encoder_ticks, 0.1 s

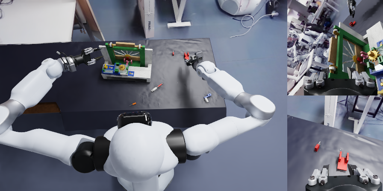R joints 11 19 -65 93 86 -24 11, 618 -394 80, 71 5 -70, 20 -97 13, 44. L joints 113 25 -62 -94 -31 -31 13, 586 191 287, 51 -76 -40, -60 3 -80, 45. Camera -28 -21 1167, 34 -2 -94, -9 -100 -1
2175,2262,1312,3105,3029,1776,2173,44,3332,2335,1337,981,1693,1696,2190,45

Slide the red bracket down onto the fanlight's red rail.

2162,2265,1313,3101,3053,1800,2190,44,3332,2335,1337,981,1693,1696,2190,46
